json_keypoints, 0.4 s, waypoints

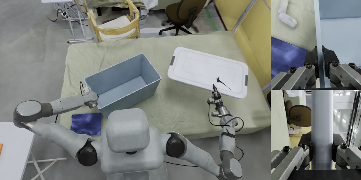R 431 -659 388, 100 -2 0, 0 0 100, 22. L 455 281 317, 40 14 -91, 41 -91 4, 6. Camera -127 -26 1530, 46 -3 -89, -9 -100 -2
{"right": {"points": [311.2, -656.9, 388.7, 431.0, -658.7, 367.2, 431.2, -658.9, 409.2]}, "left": {"points": [407.1, 264.8, 425.4, 460.1, 269.4, 317.0, 449.4, 293.5, 316.0]}}

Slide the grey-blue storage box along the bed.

{"right": {"points": [311.3, -656.9, 388.8, 431.3, -658.8, 378.2, 431.3, -658.9, 398.2]}, "left": {"points": [351.5, 211.0, 425.6, 402.2, 224.5, 317.2, 391.9, 241.6, 316.4]}}
